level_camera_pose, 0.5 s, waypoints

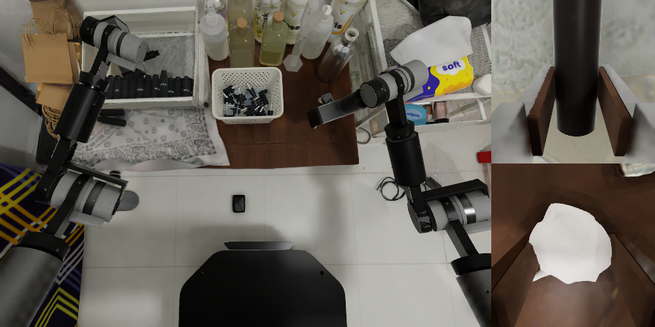R 239 793 267, -6 98 16, 94 0 34, 37. L -337 779 459, -5 94 35, 33 34 -88, 23. Base. Camera 816, 0 99 15, 100 0 0
R560698317494598516594500534037 L416695365495594535533534412023 B500500500

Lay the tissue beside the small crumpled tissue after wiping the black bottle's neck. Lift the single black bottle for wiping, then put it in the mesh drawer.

R560699317494598516594500535056 L416696365495594535532534412037
